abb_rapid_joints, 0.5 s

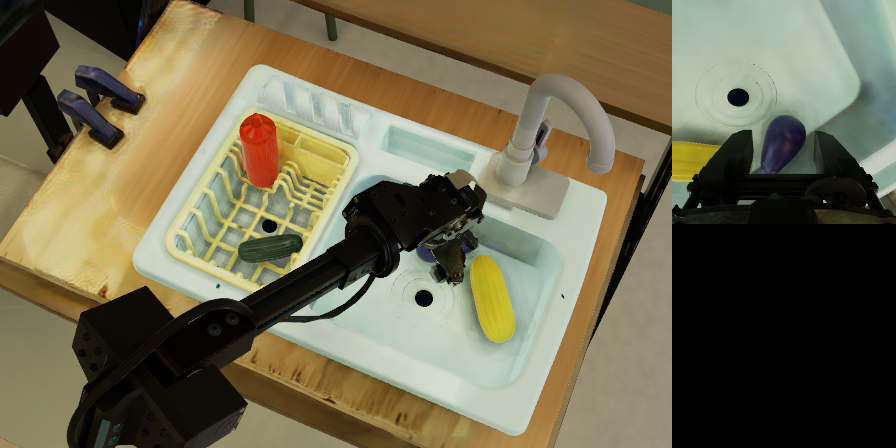R joints -23 24 -10 13 60 7, 411 -141 76, 26 5 -96, 57 80 20, 47. Camera 44 -220 830, 41 20 -89, 43 -90 0
MoveAbsJ [-22.7,24.4,-9.7,13.1,59.6,7.4], vmax, fine, tool0;
g_MoveTo 46.6;

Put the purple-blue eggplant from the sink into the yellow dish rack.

MoveAbsJ [-22.3,28.4,-10.1,13.5,56.6,6.6], vmax, fine, tool0;
g_MoveTo 41.7;
